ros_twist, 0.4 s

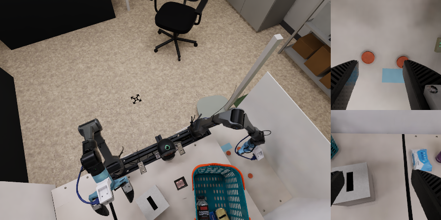R 210 -274 491, 78 4 -62, 4 -100 -1, 93. L 241 524 114, 9 -3 -100, 5 -100 4, 61. Camera 247 -72 1352, -38 18 -91, 43 90 0

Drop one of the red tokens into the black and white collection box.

right_twist: {linear: {x: 0.000, y: 0.000, z: 0.000}, angular: {x: 0.00, y: 0.00, z: 0.00}}
right_gripper: {position: 0.093}
left_twist: {linear: {x: -0.027, y: 0.027, z: -0.083}, angular: {x: 0.00, y: 0.13, z: -0.05}}
left_gripper: {position: 0.060}
